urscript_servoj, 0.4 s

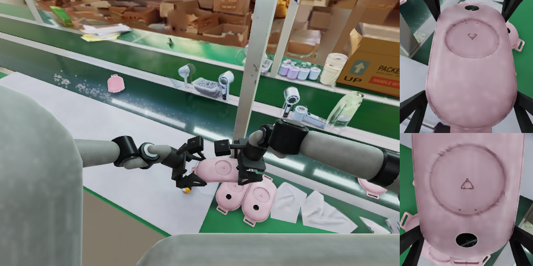R joints -29 47 -56 -129 -21 58 -64, 413 -59 109, 1 25 -97, 100 0 1, 87. L joints -49 51 -82 -89 33 -14 -38, 416 56 100, -1 -81 -59, -100 1 1, 89. Torso joints 638. Base. Camera 65 61 630, 70 1 -71, 0 -100 0
servoj([-0.4981, 0.8157, -0.9688, -2.2438, -0.3600, 1.0201, -1.1198]) # right
rq_move(9) # right
servoj([-0.8554, 0.8875, -1.4229, -1.5616, 0.5698, -0.2374, -0.6579]) # left
rq_move(2) # left
set_torso([0.638])
set_base([0.000, 0.000, 0.0000])

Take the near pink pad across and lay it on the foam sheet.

servoj([-0.4992, 0.8172, -0.9685, -2.2464, -0.3561, 1.0169, -1.1213]) # right
rq_move(72) # right
servoj([-0.8549, 0.8814, -1.4233, -1.5616, 0.5606, -0.2390, -0.6546]) # left
rq_move(70) # left
set_base([0.000, 0.000, 0.0002])
